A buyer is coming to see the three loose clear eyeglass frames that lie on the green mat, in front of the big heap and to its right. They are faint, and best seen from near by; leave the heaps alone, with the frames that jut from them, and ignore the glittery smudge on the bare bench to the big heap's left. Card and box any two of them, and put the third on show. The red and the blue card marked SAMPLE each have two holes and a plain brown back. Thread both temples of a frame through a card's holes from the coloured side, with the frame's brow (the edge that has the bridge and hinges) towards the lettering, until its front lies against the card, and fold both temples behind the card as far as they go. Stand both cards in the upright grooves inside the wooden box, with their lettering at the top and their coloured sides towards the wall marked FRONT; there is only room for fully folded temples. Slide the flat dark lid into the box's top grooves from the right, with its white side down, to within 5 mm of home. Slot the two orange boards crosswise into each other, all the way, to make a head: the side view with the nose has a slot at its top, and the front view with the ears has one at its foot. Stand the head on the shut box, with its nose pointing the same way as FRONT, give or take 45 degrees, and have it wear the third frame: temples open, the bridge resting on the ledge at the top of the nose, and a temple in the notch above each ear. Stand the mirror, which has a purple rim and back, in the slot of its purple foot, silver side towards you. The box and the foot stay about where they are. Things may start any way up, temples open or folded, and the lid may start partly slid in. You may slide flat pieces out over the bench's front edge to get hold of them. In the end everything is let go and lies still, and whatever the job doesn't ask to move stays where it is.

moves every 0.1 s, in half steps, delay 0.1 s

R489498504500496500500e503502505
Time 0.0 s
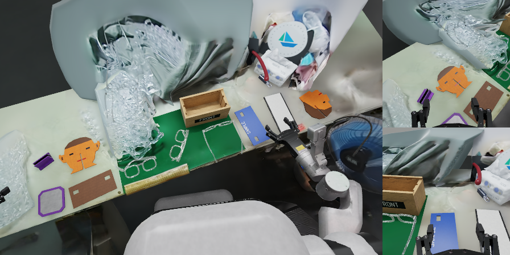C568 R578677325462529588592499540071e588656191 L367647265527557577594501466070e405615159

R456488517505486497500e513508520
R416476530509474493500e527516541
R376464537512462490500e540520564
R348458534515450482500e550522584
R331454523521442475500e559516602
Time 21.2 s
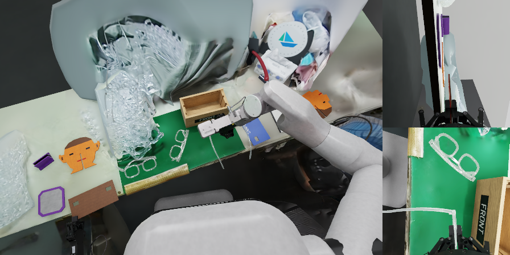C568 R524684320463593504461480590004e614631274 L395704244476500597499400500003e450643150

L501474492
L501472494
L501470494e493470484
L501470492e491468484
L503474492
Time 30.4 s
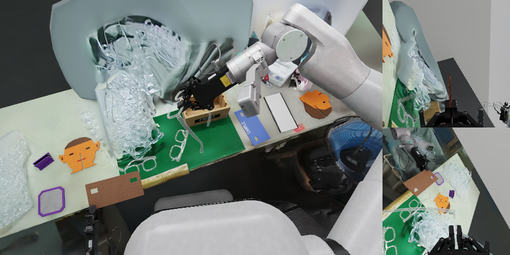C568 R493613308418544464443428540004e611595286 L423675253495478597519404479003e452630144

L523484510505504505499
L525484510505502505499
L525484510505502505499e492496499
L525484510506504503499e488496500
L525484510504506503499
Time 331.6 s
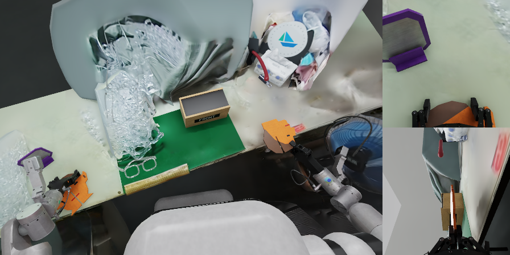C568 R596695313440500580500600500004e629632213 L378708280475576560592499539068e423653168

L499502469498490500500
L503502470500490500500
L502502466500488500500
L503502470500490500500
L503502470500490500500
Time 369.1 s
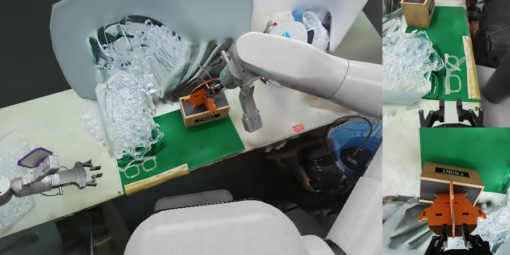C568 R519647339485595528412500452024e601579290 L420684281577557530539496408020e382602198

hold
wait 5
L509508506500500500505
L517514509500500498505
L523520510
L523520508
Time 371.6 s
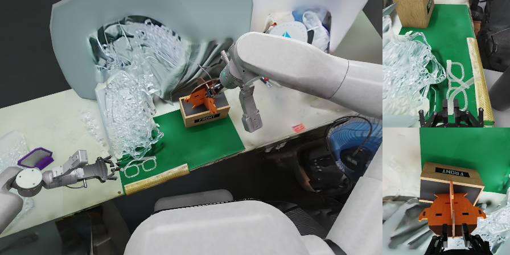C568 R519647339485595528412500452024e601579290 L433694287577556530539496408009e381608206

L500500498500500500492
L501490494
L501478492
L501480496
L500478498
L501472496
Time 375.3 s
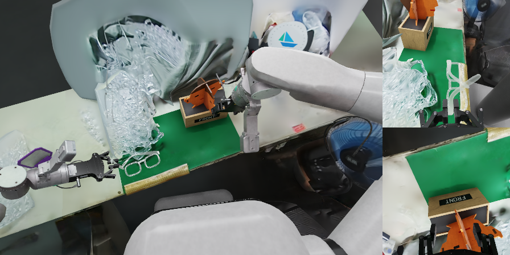C568 R528657324485598513402487489061e608575283 L440671286580551531542489410010e383600196

R515510482494514501500 L509492508499498496492
R516512478491516503500 L509494508499498496492
R516512478491518503500 L511492508499498496492
R515510484493514503500 L509494508
R513510484493512503500 L509494508
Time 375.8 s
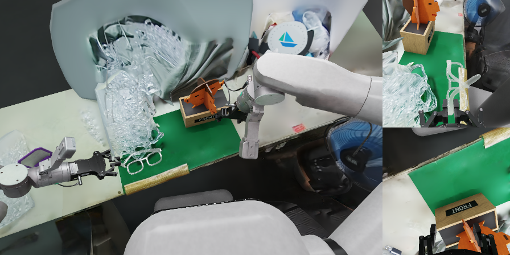C568 R532659320485598509401485502061e610573280 L442669287581549531543486411010e383601196

R516512480491514503500e510494488 L509492508498500498492
R516514476491516503500e511492486 L511490508499498496492
R518512481493518503500 L511492508499498496492
R513508486493512503500 L507494505
R511510484493512503500 L509494506498500498492
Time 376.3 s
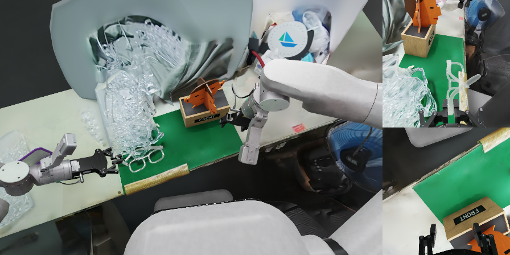C568 R535662315484599505403483515061e614574277 L443667289582548532544484412010e383601197

R514512480491516505500 L511492508499500496492
R517514474489518504500 L513492508499498496492
R518516477489518504500 L509492508
R511512484493510503500 L507494505500500498492
R511512484493512503500 L507492507499500496492
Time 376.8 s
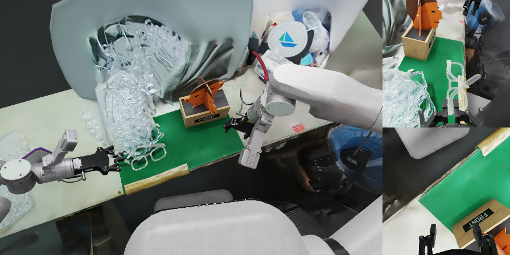C568 R538665310481598500406482528061e618576274 L445666290583546532544481412010e382602198

R512512480491516505500 L509492508
R517516474489518506500 L511492508499498496492
R516516476489518506500 L511490508
R514516476488518508500 L511492508499498496492
R514514478488520510500 L512490510499498496492
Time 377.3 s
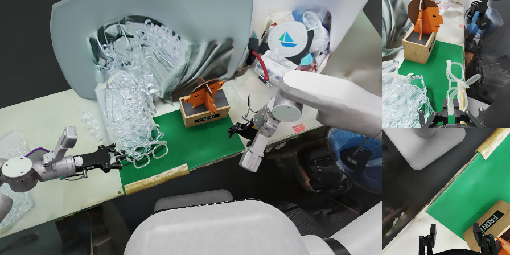C568 R541668305476597496412480543061e622580270 L447664292584543533545478413010e382602199

R514516476488520510500 L513490508497498495492
R511512482491516507500e525534474 L511492508
R512512480490516508500e528538470 L511492508499498496492
R512516478488520512500 L512490510
R514518476485522514500 L514488511499498496492
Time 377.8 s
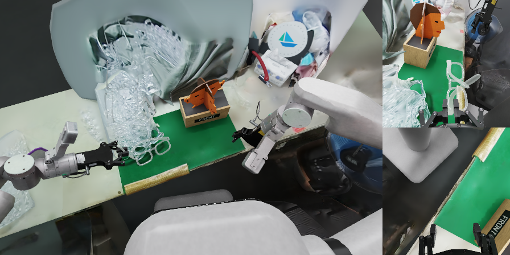C568 R544671300467594492421478558061e629587263 L449662294585541533546474415010e382603200

R514516476485524516500 L516486511497498493492
R514516476485524518500 L516486511497498493492
R513514482489520514500 L512490510
R513514484489520518500 L514488511499498496492
R511514482486524524500 L518484513497496491492
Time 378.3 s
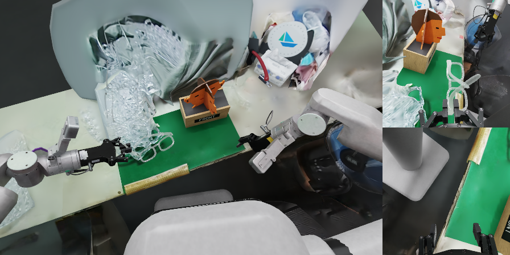C568 R547675296453587489436474572061e634594252 L452659296586538535547470417010e382604202

R513516484483528527500 L522482516497498491492
R513514486483528527500 L520484516495498493492
R512512490485526530500 L520484516497496493492
R510512492487526530500 L520484514497496493492
R507512495487524530500 L520484512497498491492
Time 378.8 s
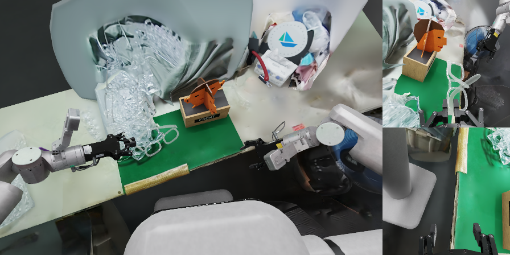C568 R548677293430571492461471587061e638600240 L457655300587533536547464420010e382605204

R505510497486522532500e501496482 L520482516497498491492
R506508501488522532500 L520484516495498493492
R507514495485522530500 L518484515497496493492
R503510496485520530500 L518482515497496493492
R498506500484518532500 L520482514497498493492
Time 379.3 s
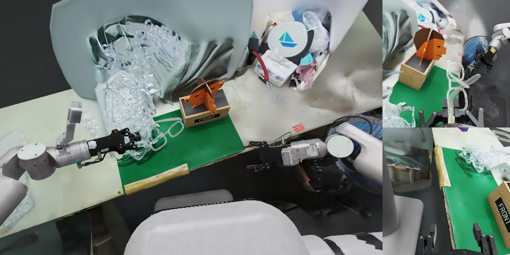C568 R548677294411546501487472595061e638600239 L461651303588529538547457423010e381607207

R494502501484516532500 L522482514497498493492
R494504501483514529500 L522484514497496491492
R491500503481512529500 L520484514497498491492
R487498502480510531500 L520484514495498493492
R483496503480510531500e487528538 L518484515495496493492
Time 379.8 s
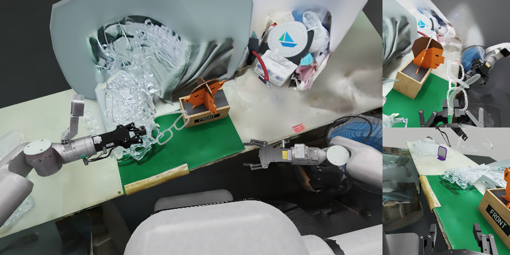C568 R545673296402517510507484599061e636601249 L465647307589524540546451426010e381608209

R482498501479508529500e489538529 L520482514497496493492
R484496499474508532500 L520484512497498493492
R483500495475506528500 L518484511497498493492
R484498499485502518500 L512490510
R484496499487500516500 L513490508499500496492
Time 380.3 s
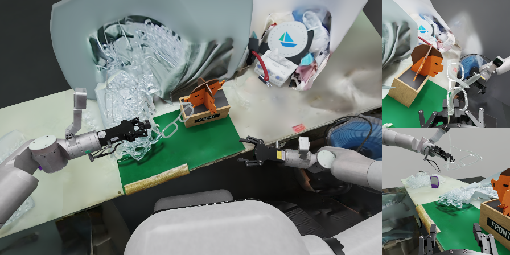C568 R540670298401495515515504599061e632607257 L469643310589521542546447429010e381609212

R485490505487502518500e493528507 L513490508499498496492
R483490505487502518500e493530503 L510490510499498496492
R491496503490502512500 L509492506
R492498499490500510500 L509494506498498498492
R491492505490502510500 L507494507
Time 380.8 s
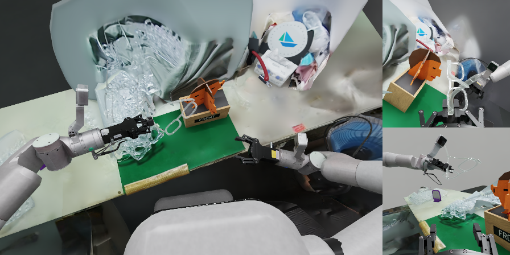C568 R537667300403483517515515598062e630612260 L471641312588519543545444431010e381610214

R487492504492500511500 L510492504499500496492
R487492504492500511500 L510492504
R489494504492500509500e499520494 L507496505
R493496503492500509500e500520490 L505496505500498498492
R500500500495502505500 L503496505
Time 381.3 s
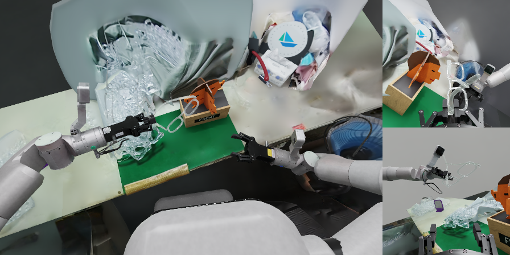C568 R534664301405475519513523596062e629615261 L473640313589517543544443431010e382610215

R498502500495500503500 L504498503
R493496503495500505500 L504498503498500498492
R493496505495500507500 L506496503
R493496503495500507500 L505498505
R493496503495500505500e500516490 L505496505
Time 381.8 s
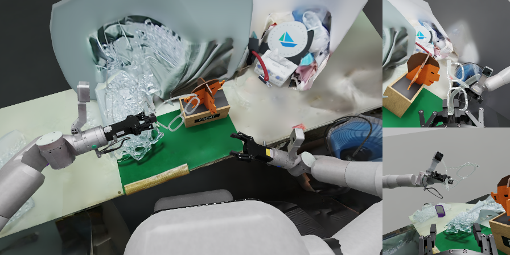C568 R533664302406471520512527595062e629618261 L473639313589516543544442432010e382611215

R493496503495500505500e502516488 L503496505498498498492
R498496502493502507500 L503496505
R496498501493500507500 L506498503
R494496501495500507500 L508496501
R493496503495500505500 L508496501500500498492
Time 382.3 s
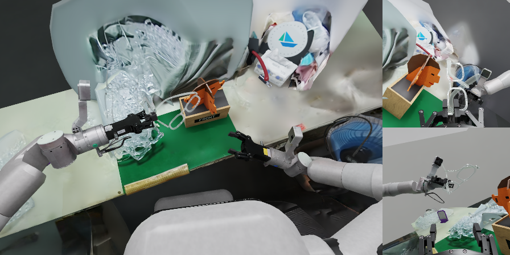C568 R531662303408467522511532594062e628620260 L474639314588516544544440433010e382611216

L506496501
hold
hold
hold
R493492505494500509500 L506496503498498498492
R484484509489500516500 L509492508497498495492
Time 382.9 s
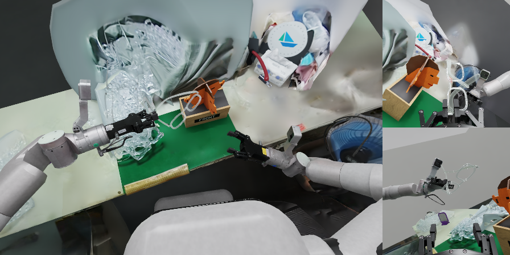C568 R531661303409464523510535593062e627622261 L475638315588515545544440433010e382611216

R478482508487498518500 L511492508
R485488505489498514500 L507494507498498498492
R485488505489500514500 L507492507499498496492
R482486509487500516500e492528490 L511490508499498496492
R478482508487498518500e490532488 L511490508499498496492
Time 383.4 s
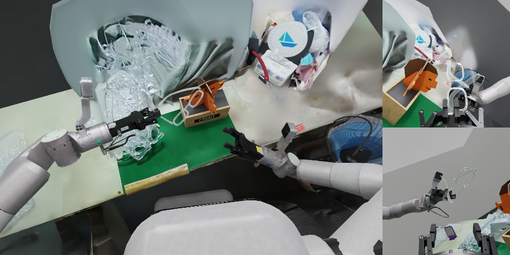C568 R526656306415454526503546589062e625626262 L477636316588512546543437435010e382612218

R485488505489500514500 L509490506
R485490504487500514500 L509490506498498498492
R483484507487500518500 L511490508497498495492
R478480508486500520500 L511490508
R483486505489498514500 L507492505498500498492
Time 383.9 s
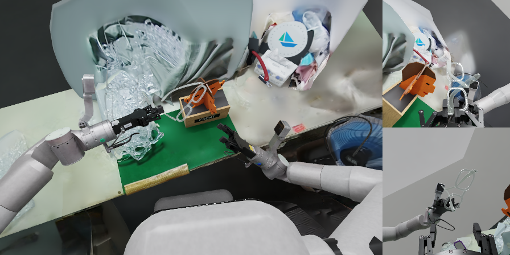C568 R522652308423445533495556583062e622633261 L479634318588510547541434437010e382613220

R485486505490498512500e492524488 L507490507499498496492
R484484509487500516500e489530484 L508490510
R482484509484500520500 L513490508499498496492
R485490505487500514500 L509492508
R483486505489500514500 L509492506499498496492
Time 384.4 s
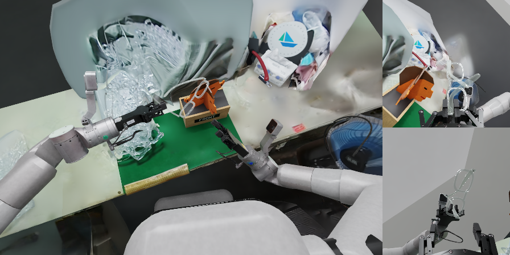C568 R518648310430439538487563577062e619639259 L481632320587508548540432439010e383613222

R482484509487500516500 L509490508
R481484507489498518500e482532485 L509490506499498496492
R484486507489498514500e485530481 L509490506
R488492508490500512500 L509492506498500498492
R489490506490500512500 L507492505498500498492
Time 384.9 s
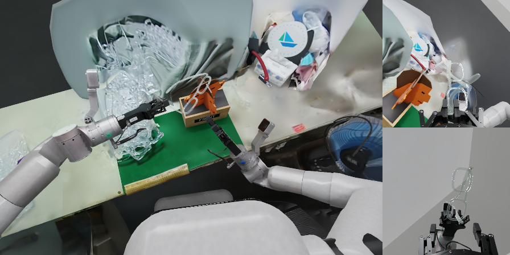C568 R514645313438434544478568570062e615644258 L483630321587506549539429441010e383614223

R487490504492500511500 L505494505498498498492
R487490504492500511500e487522483 L505494507
R491492507492500509500e488524478 L508494503500500498492
R493494503492500509500 L506494503500500498492
R494496501495500507500 L501496504
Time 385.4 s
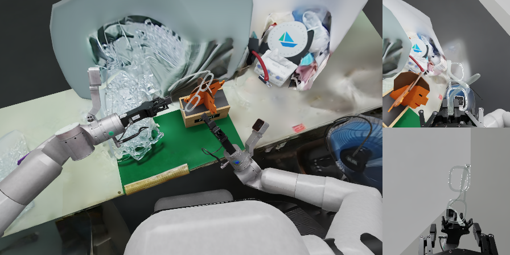C568 R512642314444432548471570565062e612649255 L485629322587505550538428442010e383615225

R493496503495500505500 L501496504498498498492
R493494505495500505500 L503494505
R493494505495500507500e491518482 L506494503
R493494503495500507500e489520480 L506494503
R495498503495502507500 L504496503500500498492
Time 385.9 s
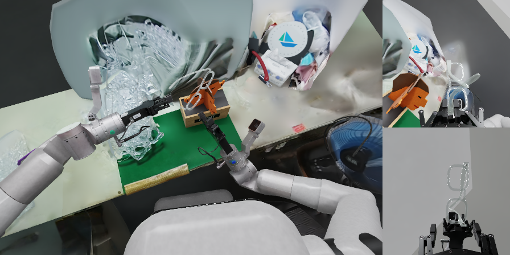C568 R510640315448431551467571562062e610651254 L485628323586505551538427443010e383615226

R493496503495500505500 L504496503
R493494503495500505500 L503496505498498498492
R493494503495500505500 L503496505
R493494505495500507500e487516483 L504496503
R493494505495500507500e487518481 L504496503
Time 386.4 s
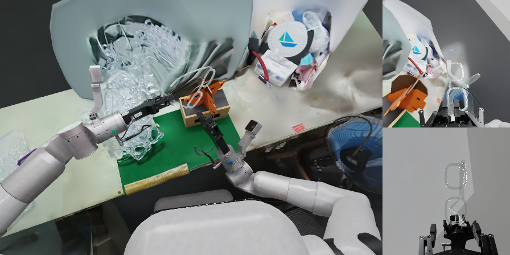C568 R508639316452431553463571559062e608654252 L486627324586504551537426444010e384615226

R498500502495500505500 L502496502500500498492
hold
hold
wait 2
R488478524502500498500
R475456548504500499500
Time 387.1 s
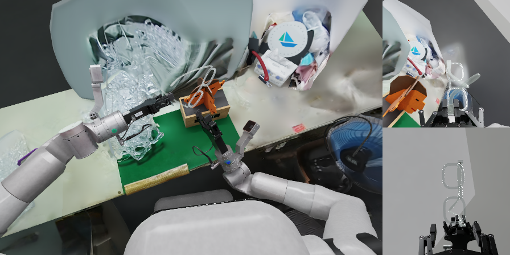C568 R507638318452432555462573557062e606656251 L486627324586504551537426444009e384615227

R474448546
R476458530
R485476516
R495484507
R497494504500500500460
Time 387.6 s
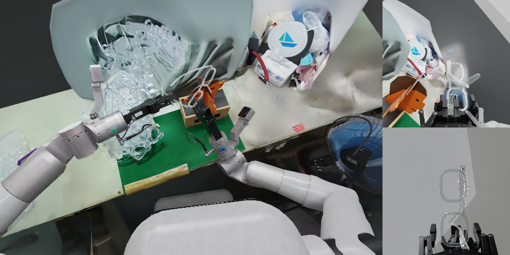C568 R503630325453430554462571559062e603656256 L486627324586503551537426444009e384615227

R500498502500500500460
R500498502500500500460
R500498502502500500460
R500498502502500500460
R500498500500500500460
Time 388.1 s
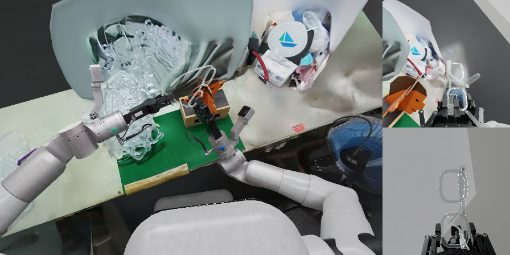C568 R502630325453430553462571559046e603655257 L486627324586503551537426444010e384615227

hold
hold
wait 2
L500502500500500500516
L500502500500500500516
L500500500500500500513
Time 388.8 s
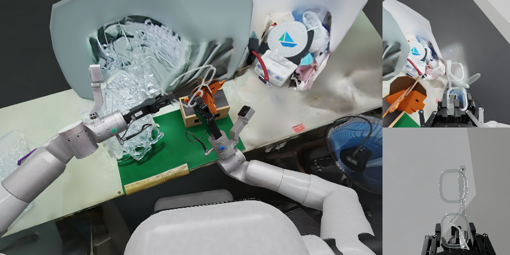C568 R502629325453430553462571559046e603655257 L486627324586503551537426444021e384615227

hold
hold
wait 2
L491498494
L484498489
L478500488
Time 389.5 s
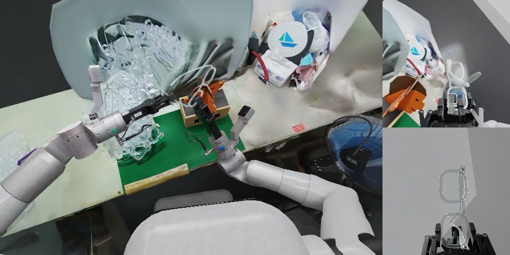C568 R502629325453430553462571559046e603655257 L485627323586503551536426443024e383615225

L480502488
L482502489
L484502489
L487502492
L487502494
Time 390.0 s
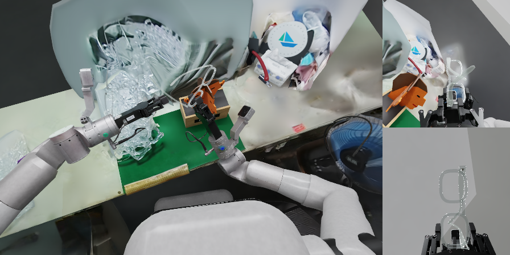C568 R502630325453430554462571559046e603655257 L481626321586503551536426443024e382613221

L487502492
L487502492
L489502492
L491502494
L491502494
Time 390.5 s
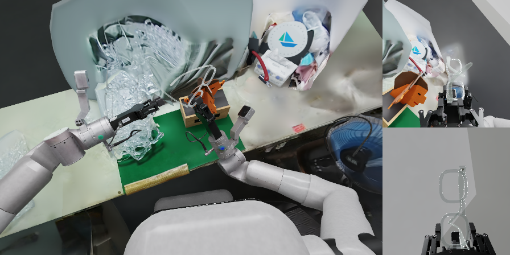C568 R502630325453430554462571559046e603655257 L479626319586503551536426443024e382612218

L491502494
L491502494
L491502492
L491502492
L489502494
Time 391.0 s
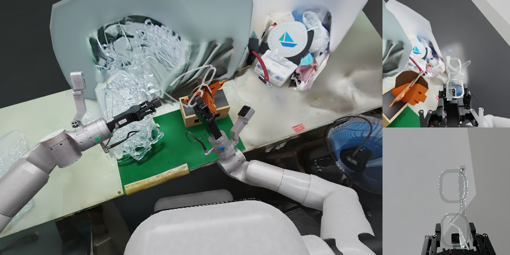C568 R502630325453430554462571559046e603655257 L477626318586503551536426443024e382611216

L489502494
L489502494
L493504495
L498504498
hold
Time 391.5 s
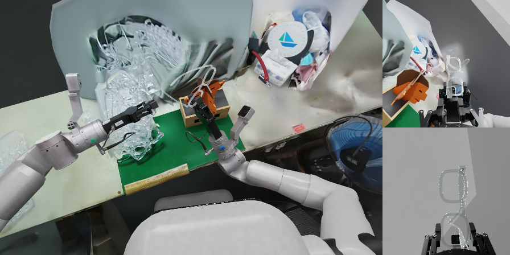C568 R502630325453430554462571559046e604654257 L475626317586503551536426443024e382610215

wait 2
R515480484517500495490e516488501
R543438440551500485490e551462499
R559416405577496475490e576440497
R549438415565496477490e565444497
R525476464528498489490e531470499
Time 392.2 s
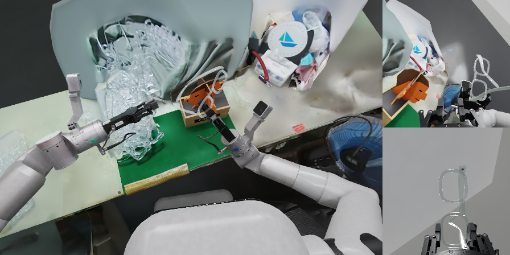C568 R511617309441422520468545583046e612648256 L475626317586503551536426443024e382610215

R506494491507500497490
R500496498
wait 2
R495506495503498492490e506492503
R483532481511494470490e526468504
R479570470522492443490e546438504
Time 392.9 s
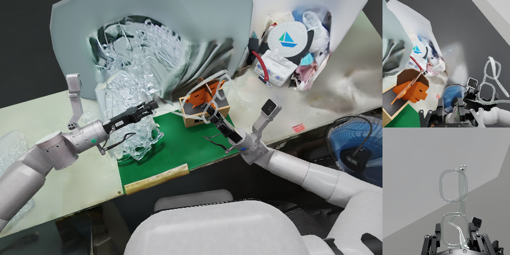C568 R509620306433427514471543585046e618641256 L475626317586503551536426443024e382610215

R491600470527494428490e559416500
R514616480528500424490e558408494
R530606491524502433490e549416486
R531570499516502456490e531442487
R516526501505502481490e513474494
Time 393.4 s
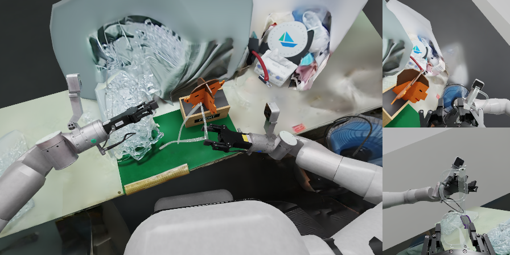C568 R511645301403474502493536593046e628626255 L475626317586503551536426443024e382610215

R504504499
hold
hold
hold
L502502502502500498500e499502504
L507508505513504498500e501510516
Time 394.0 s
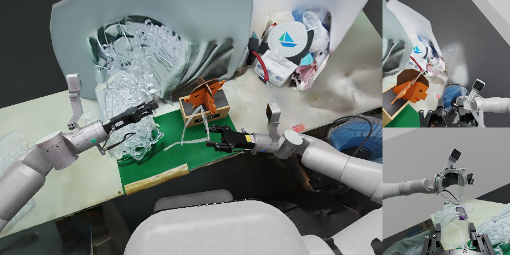C568 R512645301403476503494536593046e629623255 L475627317586503552537426443024e382611216

L517518505523512496500e504522535
L529532495529518495500e510530548
L540550479535524496500e513536555
L548562458537530498500e516538558
L548568443531534499500e519536552
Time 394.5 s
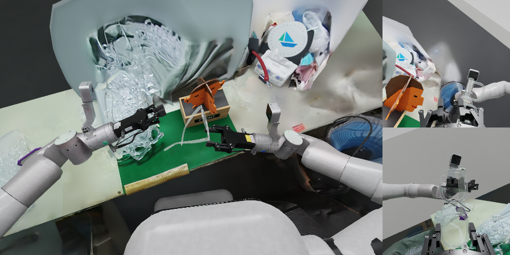C568 R512645301403476503494536593046e630623255 L483635312593488533522447418024e384617225

L540560444524530500500e517530542
L525542462514520500500e512520526
L511518484506508501500e506508511
L502504498
hold
